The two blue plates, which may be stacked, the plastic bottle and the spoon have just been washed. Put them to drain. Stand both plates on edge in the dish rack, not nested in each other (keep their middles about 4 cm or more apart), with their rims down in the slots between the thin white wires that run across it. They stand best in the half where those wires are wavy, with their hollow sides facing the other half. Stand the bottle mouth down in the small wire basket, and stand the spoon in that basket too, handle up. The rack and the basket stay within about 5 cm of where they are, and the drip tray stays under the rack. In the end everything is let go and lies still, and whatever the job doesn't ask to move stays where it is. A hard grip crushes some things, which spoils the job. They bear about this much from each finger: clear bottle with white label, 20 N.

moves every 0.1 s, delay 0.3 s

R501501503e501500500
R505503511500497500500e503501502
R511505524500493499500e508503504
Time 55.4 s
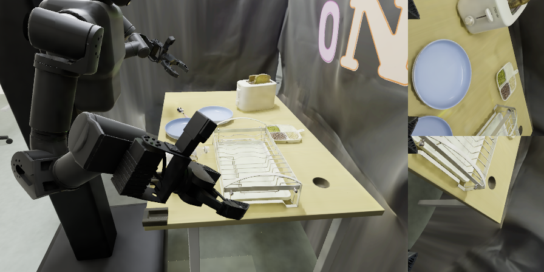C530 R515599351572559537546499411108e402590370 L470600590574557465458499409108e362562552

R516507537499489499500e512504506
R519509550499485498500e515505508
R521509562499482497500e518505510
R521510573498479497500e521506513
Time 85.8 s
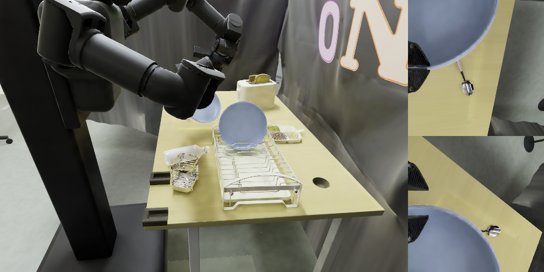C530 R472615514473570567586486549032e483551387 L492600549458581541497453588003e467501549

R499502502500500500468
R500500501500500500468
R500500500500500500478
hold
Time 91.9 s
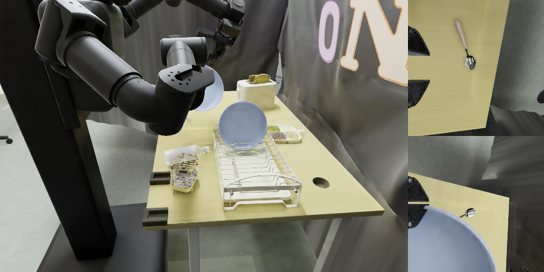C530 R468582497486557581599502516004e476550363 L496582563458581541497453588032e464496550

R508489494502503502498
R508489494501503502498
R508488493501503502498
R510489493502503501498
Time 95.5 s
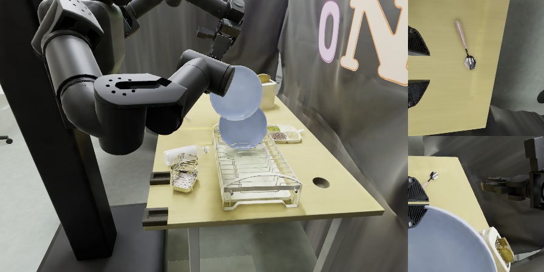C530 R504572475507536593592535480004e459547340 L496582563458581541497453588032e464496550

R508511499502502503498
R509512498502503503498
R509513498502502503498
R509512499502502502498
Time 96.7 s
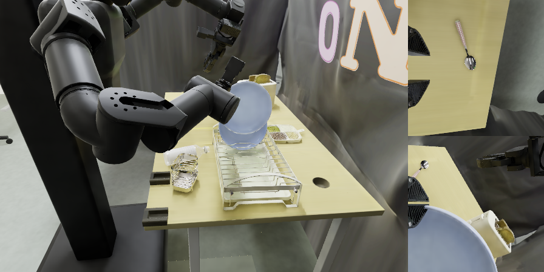C530 R513585472512531594587542475004e456552341 L496582563458581541497453588032e464496550

R500507500
R500506501501500501498
R500506501
R500506500
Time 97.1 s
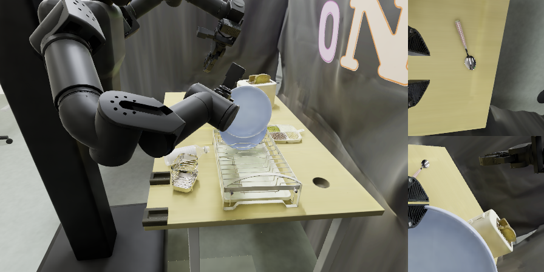C530 R513588471512530595587543475004e455553341 L496582563458581541497453588032e464496550

R499505500501500500498
R500504500
R499505500501500500498
R500505500
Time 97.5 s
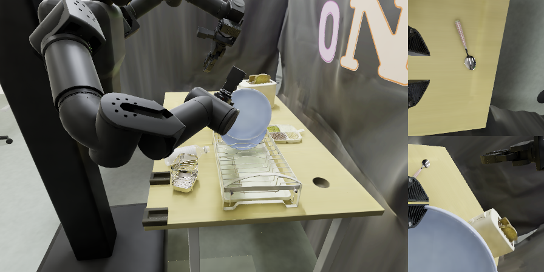C530 R514589471512529595586544475004e455554342 L496582563458581541497453588032e464496550

R499506500501500500498
R500505501
R499505501501500501498
R500505500
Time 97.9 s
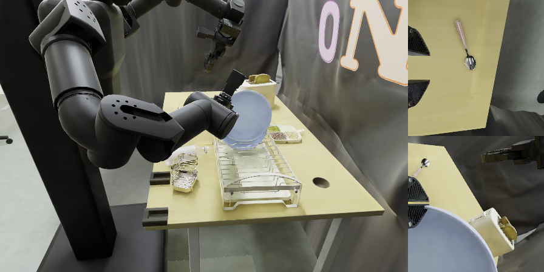C530 R514591470513528595586544476004e454555342 L496582563458581541497453588032e464496550

R500504500
R499502501
R499500502
hold
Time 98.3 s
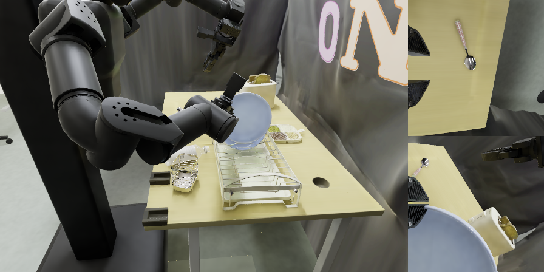C530 R514593470513527595586545476004e454556342 L496582563458581541497453588032e464496550

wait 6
R501506499501500499498
R503511498501500498498
R503515498499500498498
R503513499
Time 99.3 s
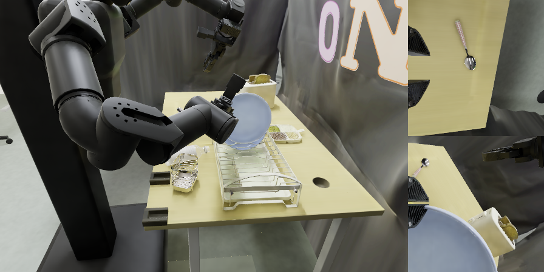C530 R515593470513526596587544476004e454557343 L496582563458581541497453588032e464496550

R503510499
R501510499
R500509500
R499509500
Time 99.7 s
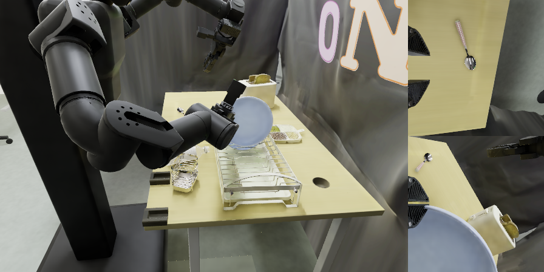C530 R516599470513527595587542476004e454558343 L496582563458581541497453588032e464496550

R500508500
R500505500
R499504498
R499506497
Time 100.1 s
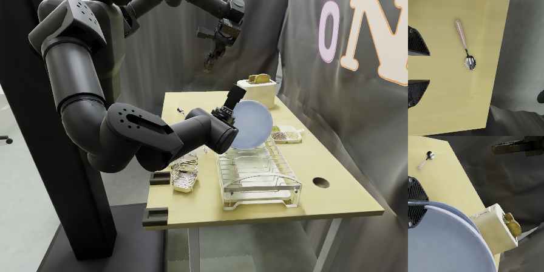C530 R516602470513527596588542476004e453559344 L496582563458581541497453588032e464496550

R499507496499500500498
R499508495
R498507495
R498508495497500501498
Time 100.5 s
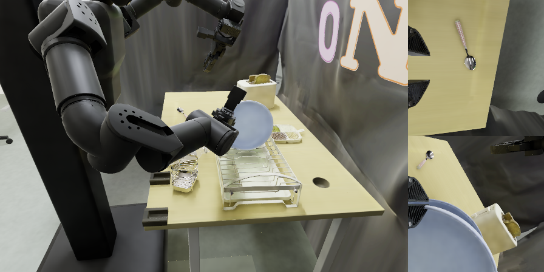C530 R516602469513526596588541476004e453560344 L496582563458581541497453588032e464496550

R498509496496500500498
R498509496496500500498
R499508497496500501498
R499508496495500501498
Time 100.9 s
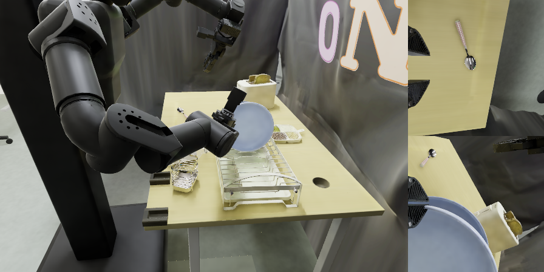C530 R516604468514528595588541475004e453559344 L496582563458581541497453588032e464496550

R499508496495500500498
R499508496495500500498
R499506498496500500498
R500504498
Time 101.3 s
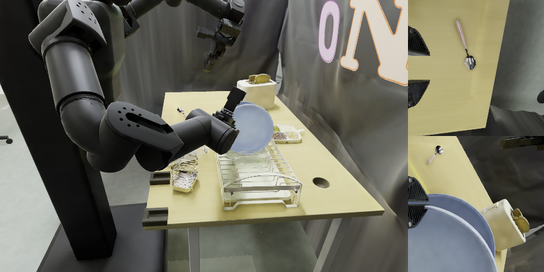C530 R516606467513533593588539474004e454558344 L496582563458581541497453588032e464496550

hold
hold
hold
hold
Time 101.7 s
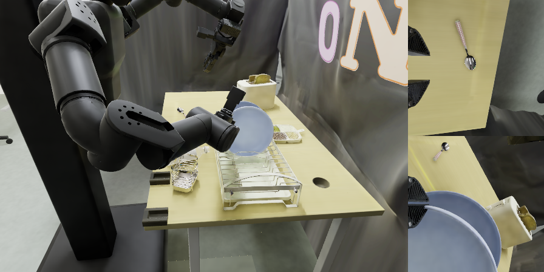C530 R516607466513536592588538472004e454558343 L496582563458581541497453588032e464496550

R499501500500500500530
R500501500500500500530
R500501500500500500524
R500501500500500500509
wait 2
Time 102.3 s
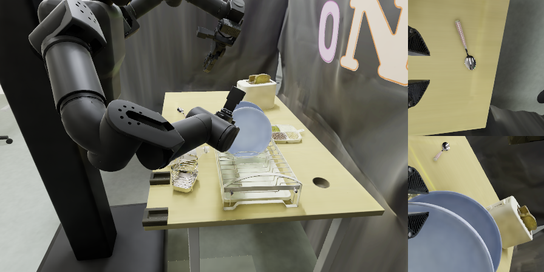C530 R516607466513536592588538472030e454558343 L496582563458581541497453588032e464496550

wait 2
R499498494
R498495489
R498494486
R499495492
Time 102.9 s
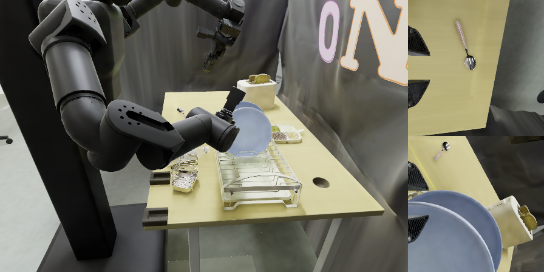C530 R516607466513536592588538472032e454557343 L496582563458581541497453588032e464496550

R501493493
R501489492
R503487490
R503487490
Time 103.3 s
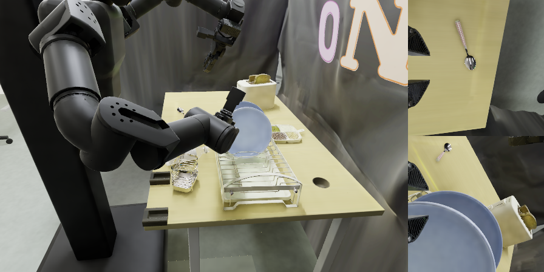C530 R515606462513536592588539472032e452555340 L496582563458581541497453588032e464496550

R503486491
R503486490
R503486490
R502488491
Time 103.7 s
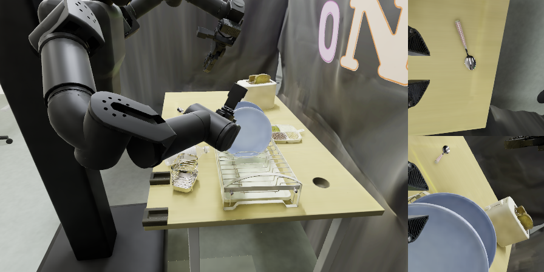C530 R516601458513536592588539472032e451552338 L496582563458581541497453588032e464496550

R501492495
R501496498
R500498500
hold
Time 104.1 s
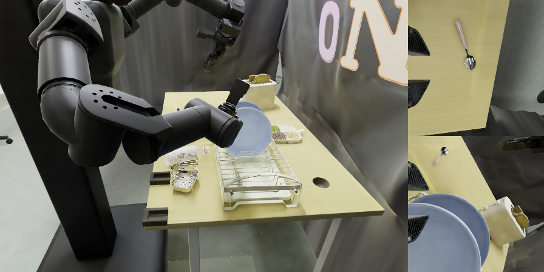C530 R517597455514536592588538472032e450549336 L496582563458581541497453588032e464496550

hold
R505496496500501500500e501496499
R519489487499505500500e503486495
R538478473497511500500e504474491
R553466459497515499500e502465488
R560456448498518498500e497461486
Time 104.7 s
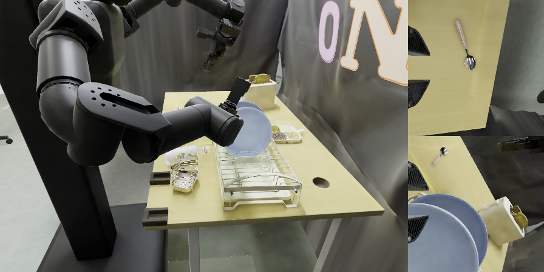C530 R519595453515536592587539470032e451545334 L496582563458581541497453588032e464496550

R560451442499521498500e492462486
R553449444501520498500e488467487
R540456452502516498500e488475490
R525471468501511498500e491485494
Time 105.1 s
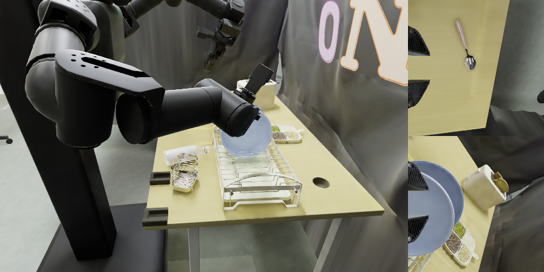C530 R540580434537538584576539448032e450534330 L496582563458581541497453588032e464496550

R511488486500505499500e496494497
R502497497
hold
hold
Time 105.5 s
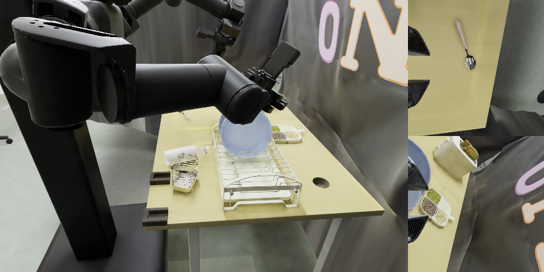C530 R551568421551536578568538438032e446526327 L496582563458581541497453588032e464496550

hold
L500501500e501501500
L499505500500501501500e501501499
L497510500500503502500e503502498
L494515499501505502500e504503497
L491519499501506503500e504503496
L490522498501507504500e506505495
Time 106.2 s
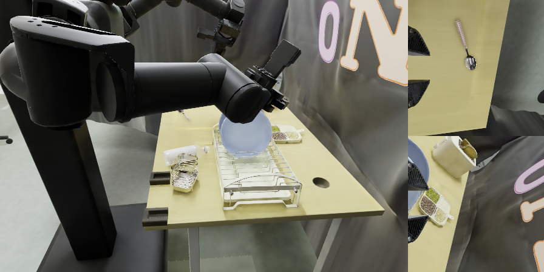C530 R551568421551536578568538438032e446525327 L496583563458580542499453588032e465497549

L489526500501509504500e507507494
L488529500501510505500e507507493
L488529500500512505500e508508492
L487531501500513506500e508509492
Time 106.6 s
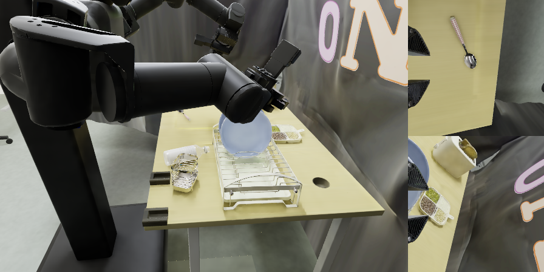C530 R551568421551536578568539438032e446525327 L492592564460578548510452587032e467498547

L487531500499514506500e508509491
L487532499498515507500e508510490
L487531499497516507500e508510490
L487531499496516508500e508510491
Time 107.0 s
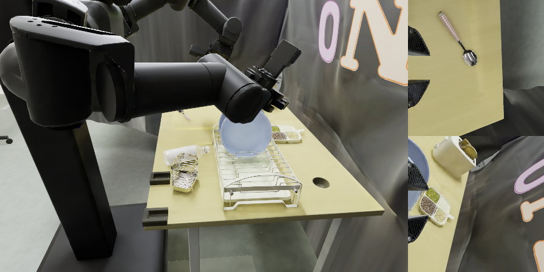C530 R551568421551536578568538438032e446525327 L488604564464575555529453583032e470501544

L487529498495517509500e508511490
L487529497494517510500e507511490
L487528494494517510500e507511490
L488526493494516510500e507511490
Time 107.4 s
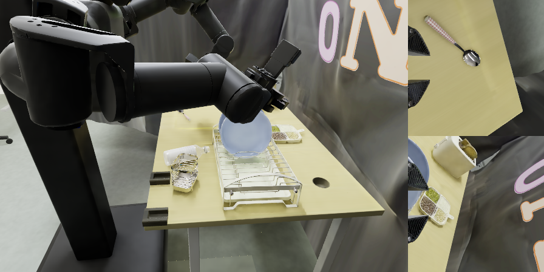C530 R551568421551536578568538438032e446525327 L484616565470575559552461576032e473505540

L487524492494516511500e506511491
L488521492494515511500e505510492
L487520490494514511500e505509492
L488517491494513510500e504508493
